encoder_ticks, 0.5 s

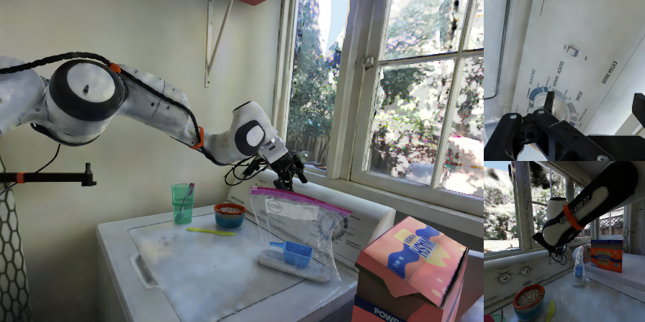R joints 28 55 -32 -62 6 148 87, 908 88 183, 61 -22 -76, 78 32 53, 77. Camera 260 -487 414, 56 81 -17, 83 -56 8
2361,2677,1683,1348,2114,3731,3041,77

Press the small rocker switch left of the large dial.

2386,2647,1664,1292,2104,3745,3048,84
